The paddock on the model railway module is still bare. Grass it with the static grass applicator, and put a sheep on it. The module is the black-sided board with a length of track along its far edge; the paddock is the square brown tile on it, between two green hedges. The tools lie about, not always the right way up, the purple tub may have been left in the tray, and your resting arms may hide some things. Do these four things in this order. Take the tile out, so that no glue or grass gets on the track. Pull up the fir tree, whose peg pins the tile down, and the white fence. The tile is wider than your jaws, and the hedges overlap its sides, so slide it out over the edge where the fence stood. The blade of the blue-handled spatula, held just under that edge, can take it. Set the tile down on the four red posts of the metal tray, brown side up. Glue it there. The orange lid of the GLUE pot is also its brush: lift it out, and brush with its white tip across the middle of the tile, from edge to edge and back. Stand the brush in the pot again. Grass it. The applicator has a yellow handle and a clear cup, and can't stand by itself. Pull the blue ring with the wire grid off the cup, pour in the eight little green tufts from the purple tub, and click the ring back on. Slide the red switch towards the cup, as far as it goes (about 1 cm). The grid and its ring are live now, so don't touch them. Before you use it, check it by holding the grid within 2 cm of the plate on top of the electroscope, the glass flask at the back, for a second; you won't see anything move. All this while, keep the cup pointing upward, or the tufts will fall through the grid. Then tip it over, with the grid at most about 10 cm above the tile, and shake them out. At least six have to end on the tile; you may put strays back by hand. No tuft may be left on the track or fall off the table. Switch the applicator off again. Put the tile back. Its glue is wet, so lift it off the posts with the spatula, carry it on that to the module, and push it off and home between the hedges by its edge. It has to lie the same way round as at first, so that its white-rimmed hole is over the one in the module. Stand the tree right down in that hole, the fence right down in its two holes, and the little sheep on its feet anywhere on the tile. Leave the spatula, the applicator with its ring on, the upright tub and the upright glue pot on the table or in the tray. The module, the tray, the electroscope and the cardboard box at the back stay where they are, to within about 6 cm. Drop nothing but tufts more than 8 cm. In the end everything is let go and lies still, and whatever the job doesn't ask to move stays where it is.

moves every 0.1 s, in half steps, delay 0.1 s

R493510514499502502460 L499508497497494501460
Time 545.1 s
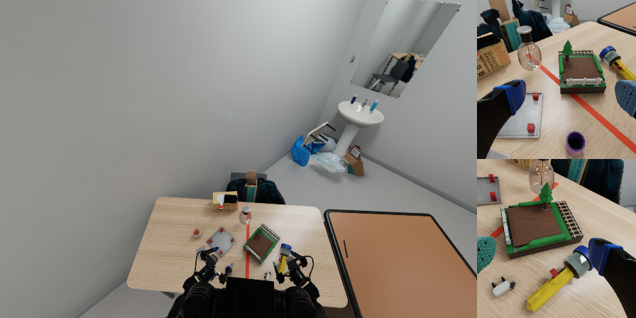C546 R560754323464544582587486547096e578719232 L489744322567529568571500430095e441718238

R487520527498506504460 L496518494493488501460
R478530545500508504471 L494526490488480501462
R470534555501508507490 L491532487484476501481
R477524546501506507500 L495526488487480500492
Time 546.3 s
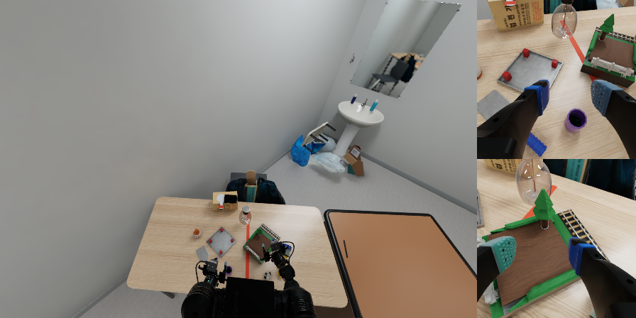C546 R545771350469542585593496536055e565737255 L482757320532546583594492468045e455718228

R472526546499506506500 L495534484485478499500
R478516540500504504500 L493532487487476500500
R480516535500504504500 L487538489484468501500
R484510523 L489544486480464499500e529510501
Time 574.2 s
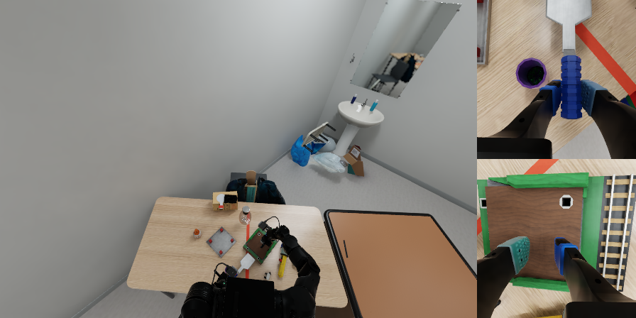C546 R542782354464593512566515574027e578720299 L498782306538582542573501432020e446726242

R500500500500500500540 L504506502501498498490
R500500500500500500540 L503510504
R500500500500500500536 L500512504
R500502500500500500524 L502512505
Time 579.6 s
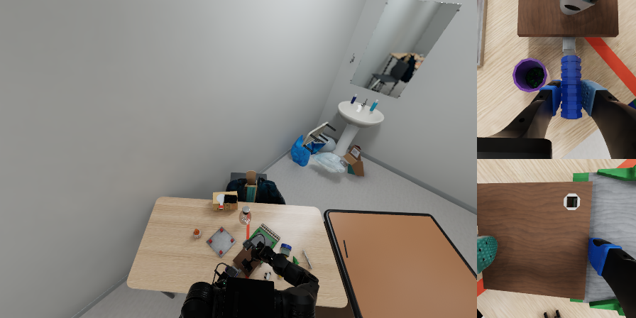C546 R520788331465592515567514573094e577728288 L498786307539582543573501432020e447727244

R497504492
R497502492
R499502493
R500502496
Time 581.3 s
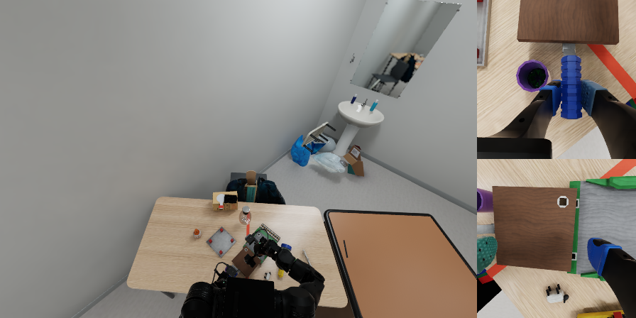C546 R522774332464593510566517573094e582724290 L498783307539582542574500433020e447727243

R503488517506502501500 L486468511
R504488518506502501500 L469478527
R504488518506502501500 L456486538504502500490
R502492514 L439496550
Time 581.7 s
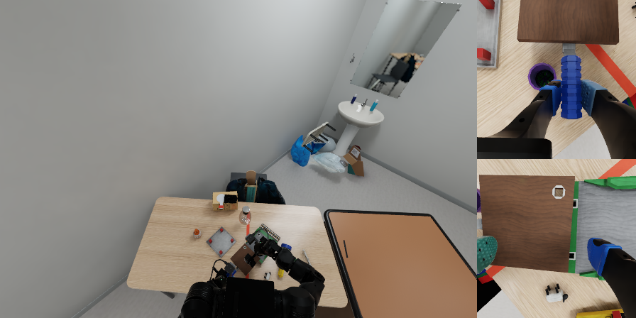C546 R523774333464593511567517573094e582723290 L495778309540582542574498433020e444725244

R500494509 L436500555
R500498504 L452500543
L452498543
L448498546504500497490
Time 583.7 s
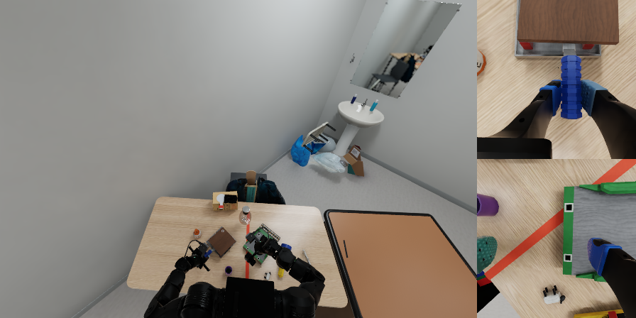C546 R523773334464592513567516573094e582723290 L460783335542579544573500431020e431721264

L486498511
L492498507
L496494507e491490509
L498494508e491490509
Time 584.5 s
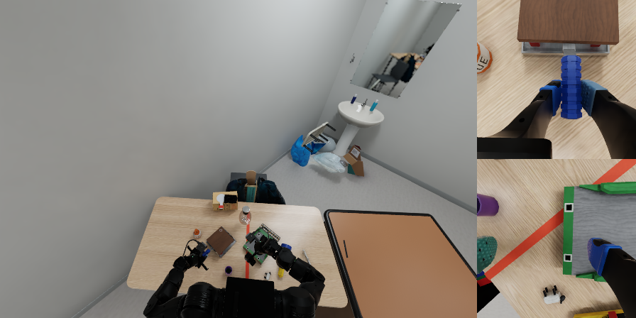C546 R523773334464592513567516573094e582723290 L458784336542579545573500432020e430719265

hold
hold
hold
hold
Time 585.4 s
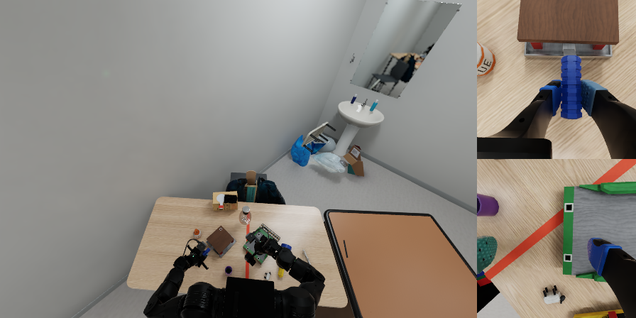C546 R523773334464592513567516573094e582723290 L459784337541578547574501433020e430720266

L513524502
L513524502e508510511
L508524502499500497490e505506516
L503522504499502497490
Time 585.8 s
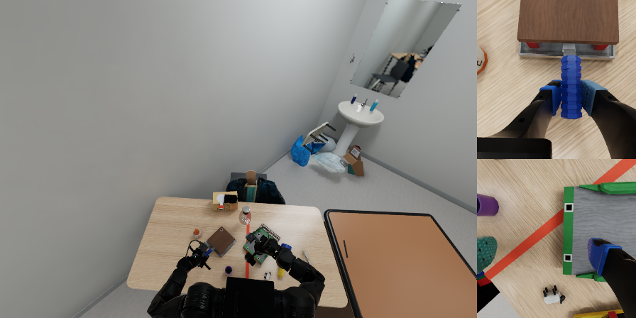C546 R523773334464592513567516573094e582723290 L461789337541578547575501434020e432722267

L498522504498504499490
L502520505
L504516502
L507512504500502500490
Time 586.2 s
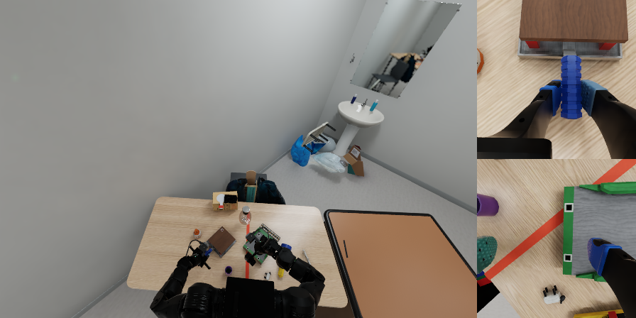C546 R523773334464592513567516573094e582723290 L460791339542578547575500433020e433724270

L509512504
L508512502e501500516
L508510502497502501490e499498515
L502510501
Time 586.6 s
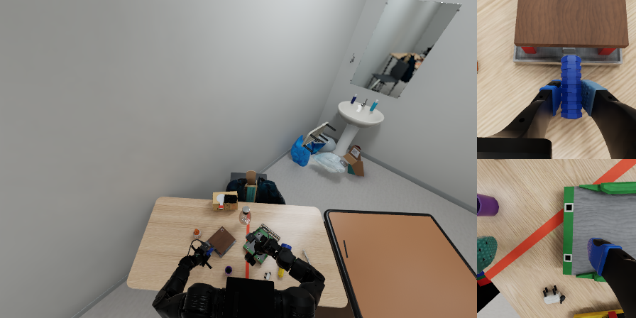C546 R523773334464592513567516573094e582723290 L463793339544577546573500432020e434724271

L495506502
L496506498
L498508495
L498508495
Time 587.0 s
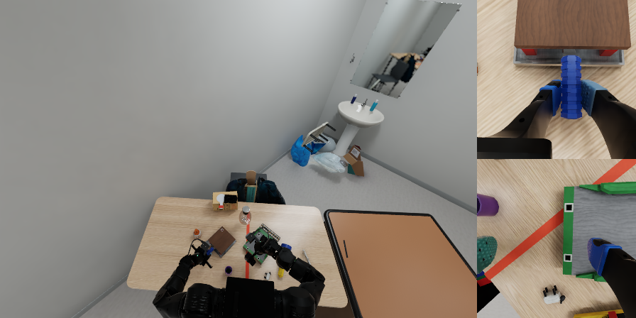C546 R523773334464592513567516573094e582723290 L462793341543577547574500432020e434724272

L500506496
L499504497
L501504498
hold
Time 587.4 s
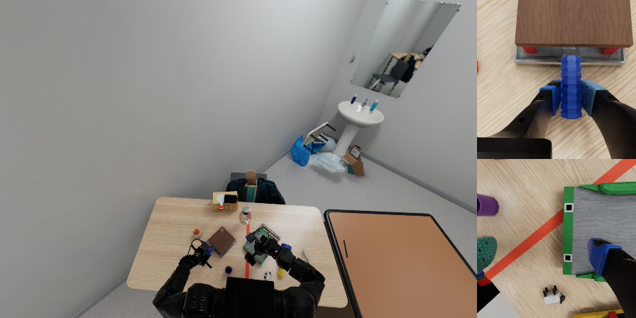C546 R523773334464592513567516573094e582723290 L462793340542578547574501432020e434724272

hold
hold
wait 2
R510504494499506497460 L500500500498500499525
R517508488497514496460 L500500500500500500525
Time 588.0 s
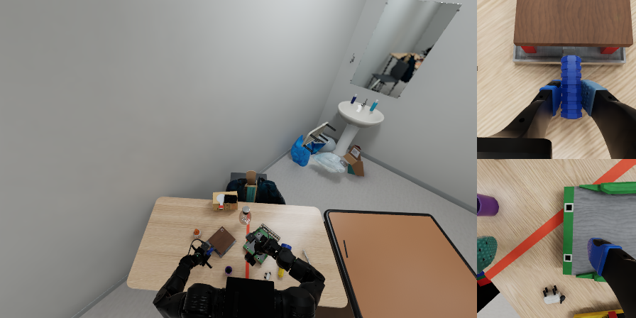C546 R523773334464592513568516572082e582723289 L462793340543578546573500432023e434724273

R530512484496524496462 L498500499500500500521
R538516479494530495481 L499500497500500500505
R545516473492536494493 L491490491
R547518470490538493500 L482478487
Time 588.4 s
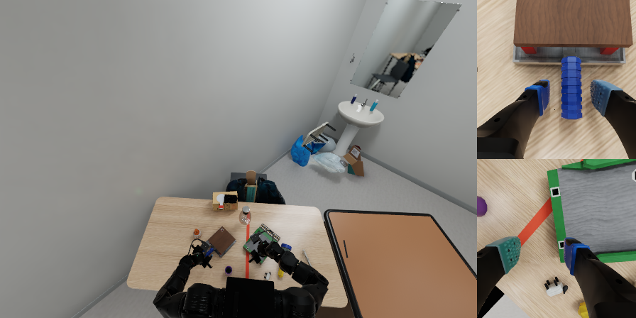C546 R530775332471594518581515556045e585723285 L463793340543578546573500432044e433723272

R548520466490538493500 L471466481499496502500
R549518469490538493500 L466458479498494504500
R550518467490538493500 L467460486496490503500e463452488
R551518470492538494500 L467466495496486504500e470458494
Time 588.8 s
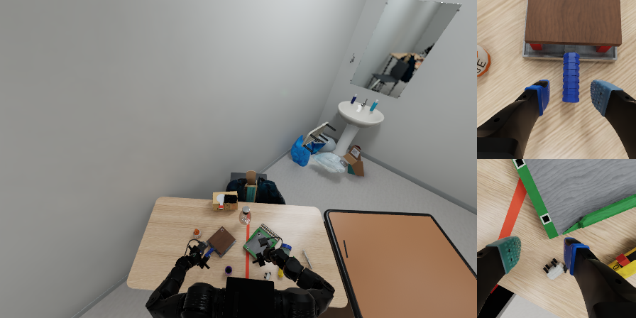C546 R539777328480596519593513535045e588722280 L459786338542577548576499435044e429719269

R550520467490538493500 L470472516496478504500
R550520467490540493500e504506457 L476476530495470502500
R549518469490540493500e500508455 L477478542495466502500
R548520466489540495500 L479480546497466501500
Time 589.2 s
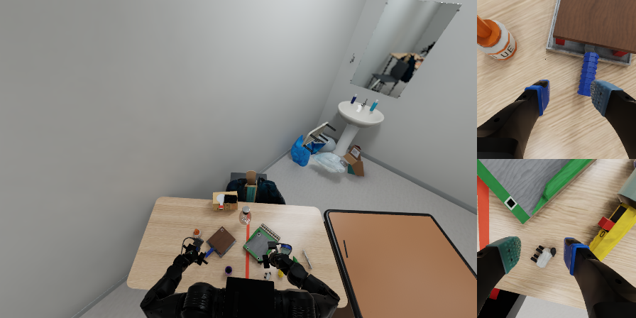C546 R550780323491598519600508504045e591722272 L451781342529581550588499452044e427716269

R549520464489538495500 L480480548498464499500
R555520465488540492500 L479482547496464500500
R552518468491538491500e479522449 L479480550496464500500
R544518471490536493500 L481478551497464501500
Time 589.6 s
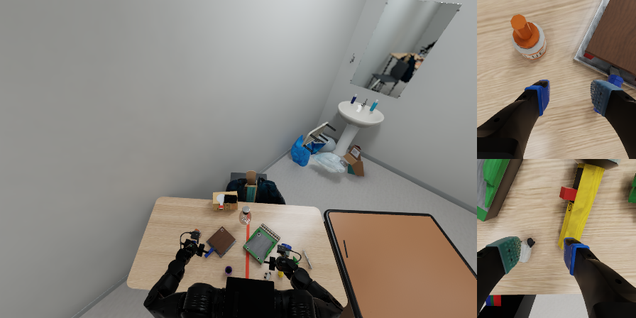C546 R561783318502599516598502478045e590724266 L447779350514584552597499476044e429719273

R527518469489528499500 L483480547497466501500
R519514476494520499500 L486482542497470501500
R514508485496512498500e478514478 L489488530500478500500
R504506488496506500500 L491488527500484500500
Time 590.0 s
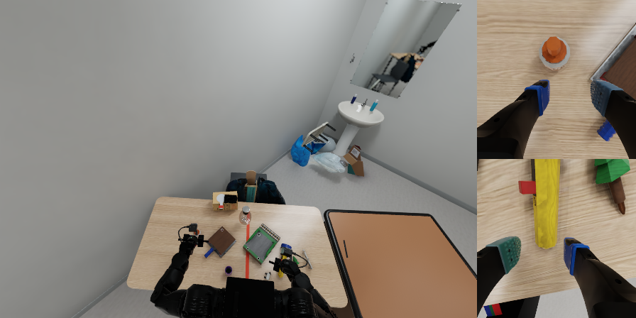C546 R566785315505599513593499464045e586727259 L443775358503585553600499497044e432722277

R497506492 L492494521497486501500
R498504495 L492492521500486500500
R498504495e476514486 L496492518500488500500
R498502495e470518483 L496494513497490501500
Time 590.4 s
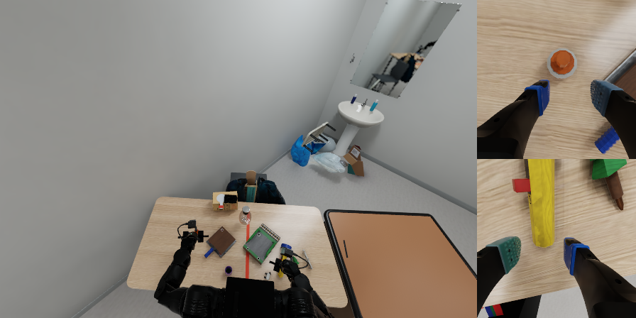C546 R566785315506599512594498465045e583729258 L441775361497586551600499507044e434723281

R495504493 L496494513500492500500
R502502496 L496494513500490500500
L494496513499490502500
Re472514488 L497496510
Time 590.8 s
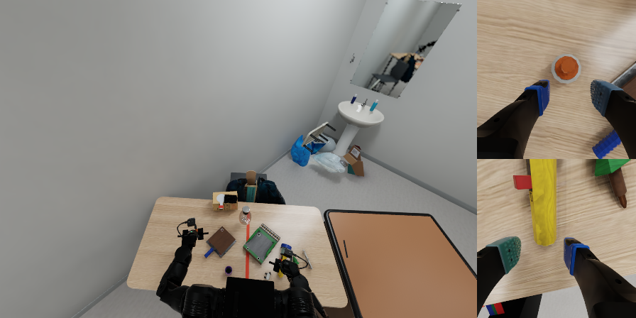C546 R565785314504599511593500464045e580731257 L440774363494586550599500513044e436724283

Re474514489 L500498504
R497502496
hold
hold
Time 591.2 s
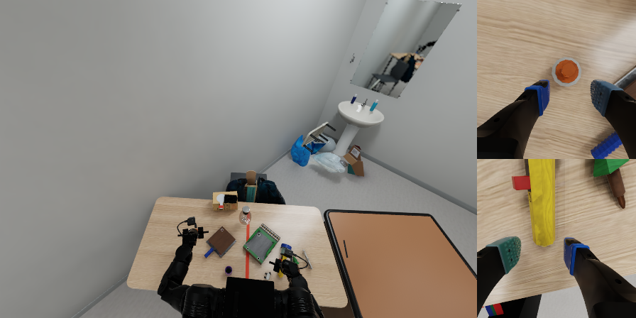C546 R565785314505599511593500463045e578732256 L440773363493586550599500513044e436724283

hold
hold
hold
hold
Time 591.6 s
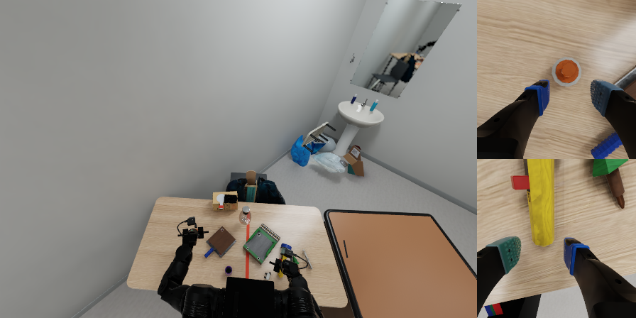C546 R566785314505599511593499464045e578732255 L440773363493586550599500514044e436724283

hold
R495512502502500501500 L502498501501494498500
R489526504 L504496502501490498500
R490536502501502503500 L507496504501488498500
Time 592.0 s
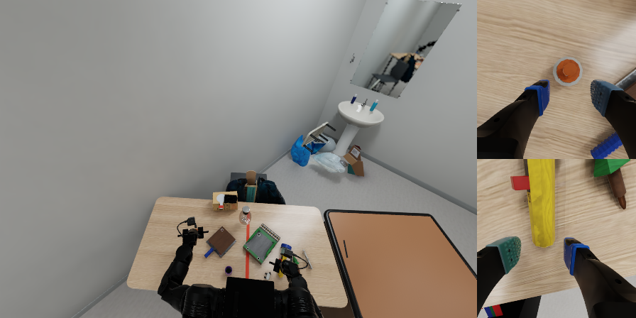C546 R565788314505599512593500463045e576733255 L440774363491587549598500518044e437724284

R492534503e457520496 L507496504503488499500
R495526502e457520496 L508498502503488499500
R493522501499506502500 L508500502500490500500
R496512498 L506500501
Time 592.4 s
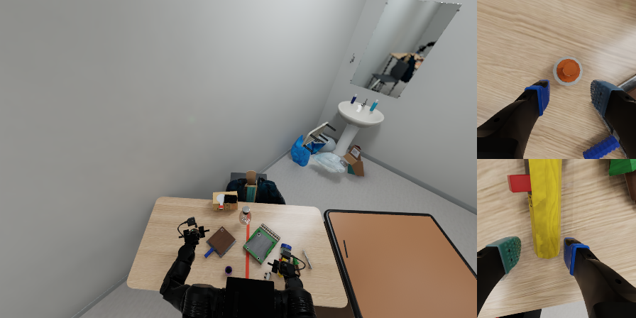C546 R564794314504599511593500462045e571735255 L441774363487587548596500527044e438725284

R499508502 L504496504501492498500
R502510505 L502498501500486500500
R502514505e477508502 L504500502500484500500
R499512506e474508503 L506500501501486498500e523518503
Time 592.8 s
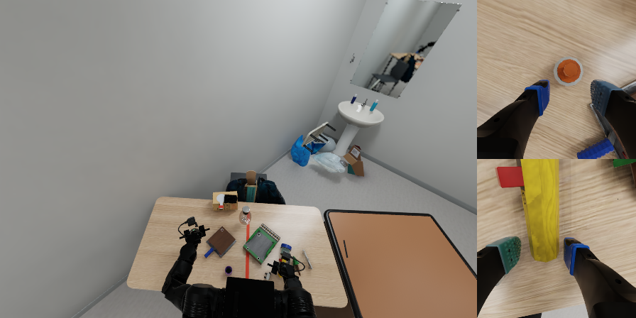C546 R564796314505599511593500462045e569736255 L441773363483587547594500533044e440726285

R497506505 L508500502501484498500e530520504
R500502504 L507502499501476498500
R502498505 L510506498499480497500
R500498504 L508502502501486498500
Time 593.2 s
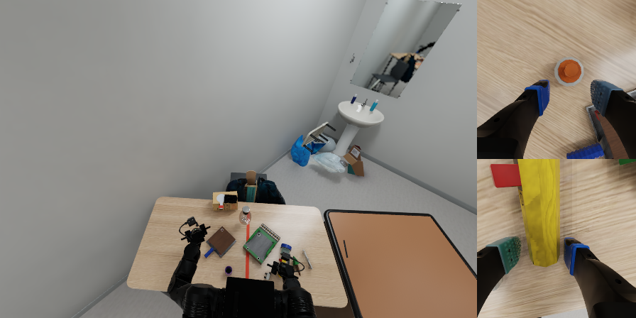C546 R564797314504599510592500462045e566737255 L441774363477587544588500547044e444729286

R500498504 L504500502501494498500e520512501
R500498504 Le516510499
R500498504
L502504496
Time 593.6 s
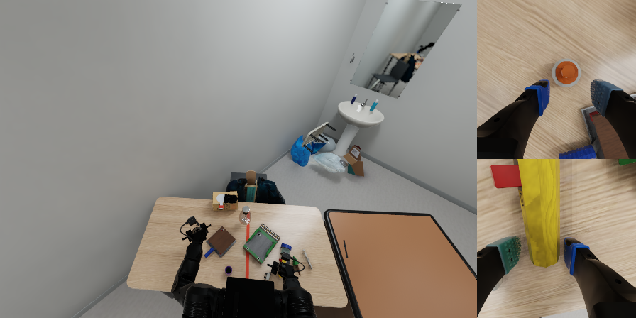C546 R564797314504599510592500462045e566737255 L442773364476586544587499549044e447730287

hold
hold
R501500503500500500460 L497514505500498500500
R499500502500500500460 L496526512
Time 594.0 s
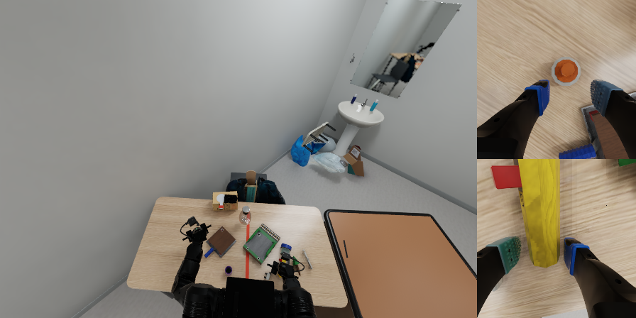C546 R564797314504599510592500462038e566737255 L442774364476587544587499549044e447731287

R500500500500500500469 L498530517501496498500
R500500500499500502471 L497520519e533510514
R500500500499500502471 L498516517e532510512
R500500500500500500471 L503514513
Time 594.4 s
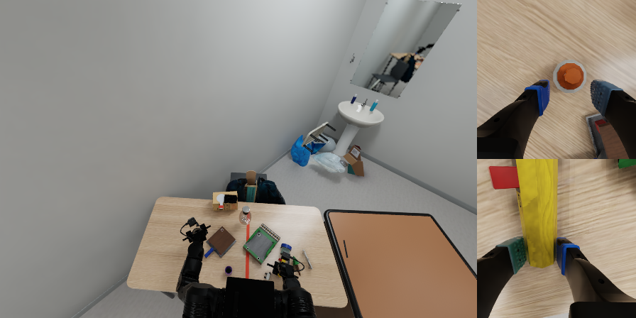C546 R564797314504599511592500462030e566737255 L440780366475587543586500551044e451732289

Re486504497 L504510511
Re486504497 L499506511
L498508513
L498508513
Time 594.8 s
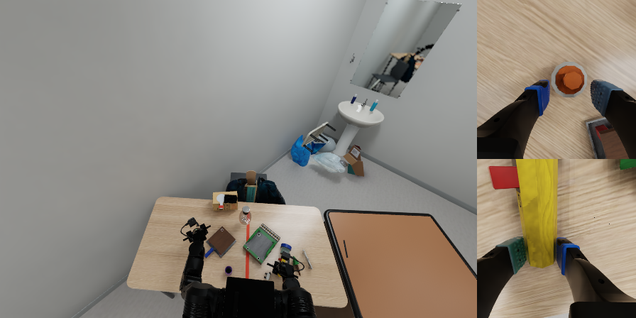C546 R564797315504599511592501461030e565737255 L440783367475587543586500551044e454732290

L501506512e520502510
L502500510e517504506
L506500505
L504498504
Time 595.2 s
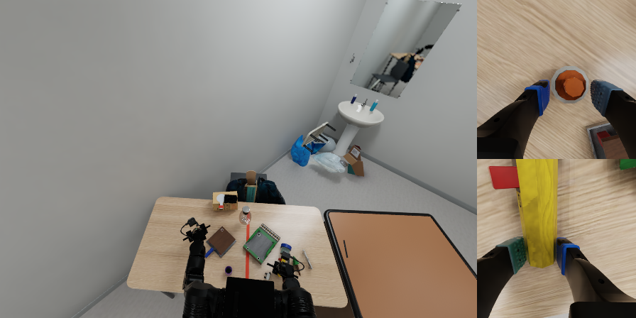C546 R564797315504599511592501461030e565737255 L440784368475587543586499551044e456733292

L502496505
L503496504
L502496505
L500496504
L501498503
hold
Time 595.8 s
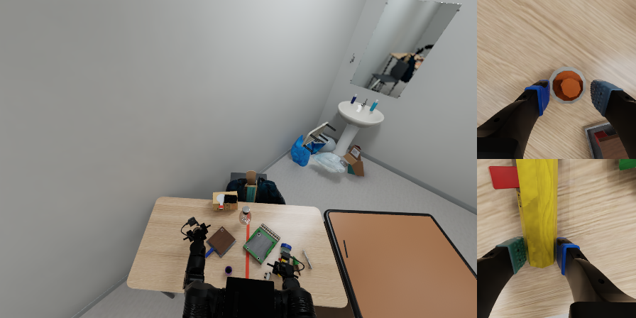C546 R564797315504599511592501461030e564737255 L440784368475587543586499551044e456733292

hold
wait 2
L500500500500498500460
L500500500500498500460
L500500500500500500468
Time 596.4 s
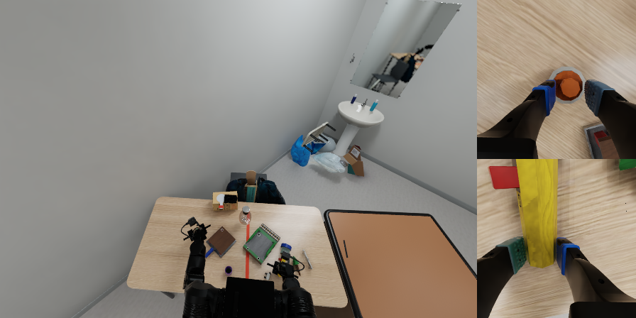C546 R564797315504599511592501461030e564737255 L440784368475587543586499551017e456733292

L500500500500500500483
L500500500500500500484
L498500499500500500484
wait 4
L497488496
L496478494499498502490
L495460497
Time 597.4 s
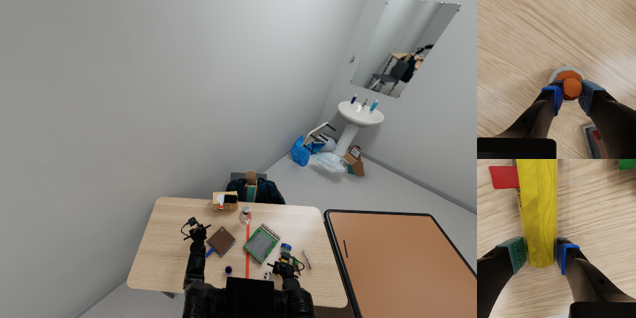C546 R564797315504599511592501461030e564737255 L440782368476587543586498552017e456733292

L496450498
L508448502501510503490
L520454501501516503490e500504491
L538474499499526502490e510508489
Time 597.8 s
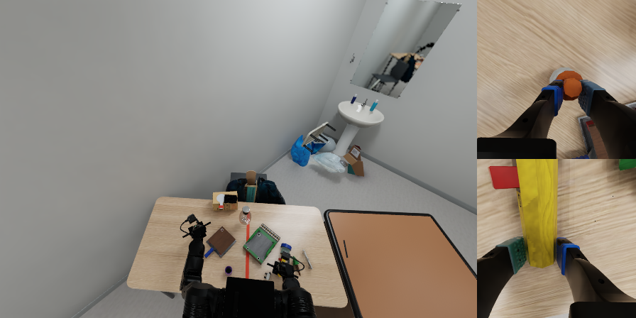C546 R564797315504599511592501461030e564737255 L441773368476587544587499549017e454732290

L556488499499530497490
L575504497497536496490
L580508497499538497490
L555508496499526497490
